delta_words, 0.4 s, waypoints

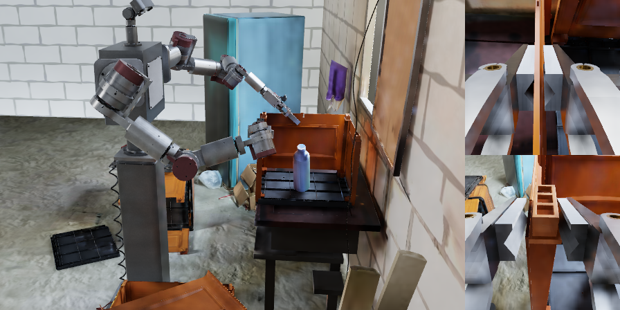R 112 566 1777, 9 37 93, 100 0 -10, 25. L 298 606 2124, 74 66 -13, -11 -8 -99, 5. Camera 851, 0 34 94, 100 0 0

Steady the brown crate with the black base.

R right 1 tipaway 0 close 25 L right 1 near 2 ccw 1 close 5
